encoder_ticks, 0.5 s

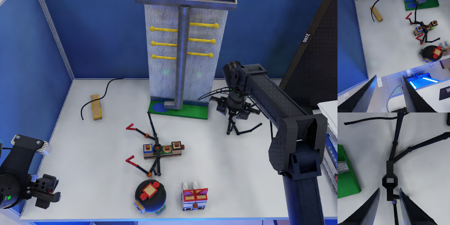R joints 6 141 131 -65 8 32, 539 -255 46, 23 -11 -97, -43 -90 0, 39. L joints -12 50 60 -64 1 6, 222 265 215, 55 -16 -82, -29 -96 0, 50. Camera -2 2 703, 65 -3 -76, -3 -100 1
2118,3647,3543,1308,2143,2418,39,1907,2620,2726,1324,2059,2113,50

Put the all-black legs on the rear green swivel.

2119,3647,3541,1310,2143,2417,0,1907,2620,2726,1324,2059,2113,50
